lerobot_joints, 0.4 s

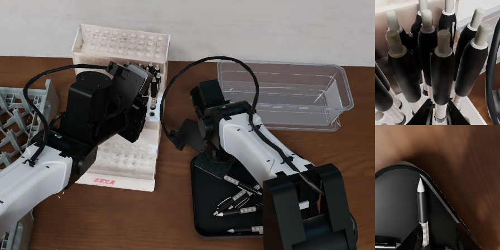R joints 17 120 89 -48 13 -44, 432 -169 63, 22 -16 -96, 83 -49 27, 27. L joints -25 108 73 8 11 5, 492 1 197, 72 -52 -45, -58 -81 1, 11. Camera 2 -7 879, 53 -10 -84, -4 -100 9
{"right_j1.pos": 16.7, "right_j2.pos": 120.4, "right_j3.pos": 88.9, "right_j4.pos": -47.9, "right_j5.pos": 12.5, "right_j6.pos": -44.3, "right_grip.pos": 28, "left_j1.pos": -24.5, "left_j2.pos": 108.0, "left_j3.pos": 72.7, "left_j4.pos": 8.4, "left_j5.pos": 11.4, "left_j6.pos": 4.5, "left_grip.pos": 12}

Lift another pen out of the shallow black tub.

{"right_j1.pos": 16.6, "right_j2.pos": 123.5, "right_j3.pos": 88.6, "right_j4.pos": -47.5, "right_j5.pos": 12.3, "right_j6.pos": -44.4, "right_grip.pos": 21, "left_j1.pos": -24.4, "left_j2.pos": 107.0, "left_j3.pos": 71.7, "left_j4.pos": 8.5, "left_j5.pos": 11.5, "left_j6.pos": 4.6, "left_grip.pos": 26}
